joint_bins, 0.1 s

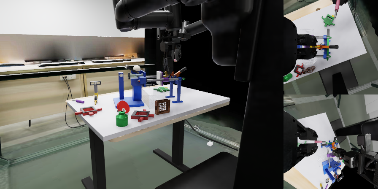R joints 90 -150 -73 -46 -50 -46 104, 448 -163 220, -53 36 -77, 51 86 5, 12. L joints -82 20 -91 -123 -4 81 -82, 342 -12 166, -3 -6 -100, -93 37 1, 7. Camera -407 690 313, 79 -55 -26, -57 -82 0

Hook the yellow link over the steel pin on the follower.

125 123 138 128 119 123 126 0 128 128 128 128 128 128 128 0
